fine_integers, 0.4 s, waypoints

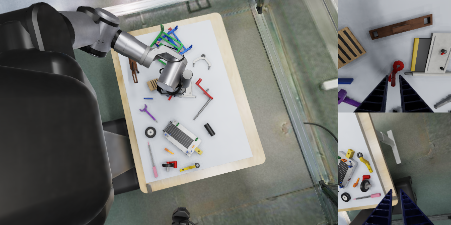R 200 -292 153, 24 15 -96, -28 -93 -22, 17. L 281 188 19, 0 0 -100, 97 -24 0, 23. Camera 211 -50 995, 4 16 -99, 97 -24 0
20047,-29229,15273,-29010,4567,-3139,1729,28056,18819,1926,-24747,-19296,35,2330

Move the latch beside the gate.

20055,-29209,15282,-29006,4554,-3143,1611,28056,18819,1926,-24765,-19270,4,0
